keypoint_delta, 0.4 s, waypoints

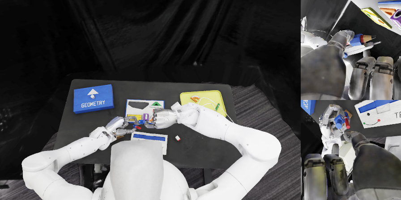R -1 906 301, -59 75 29, 81 55 20, 24, tips -44 -80 197, -42 -110 197, -22 -77 99, -3 -78 93, 16 -85 82. L -93 1031 323, 90 43 5, 3 -17 98, 37, tips -50 70 198, -51 117 198, -28 75 100, -8 77 94, 9 86 86. Camera 1154, 0 90 43, 100 0 0

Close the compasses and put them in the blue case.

R501498499497498499504503501t500500500i500500500m500500500 L500499500500501494501499508t500500500r500500500l500500500
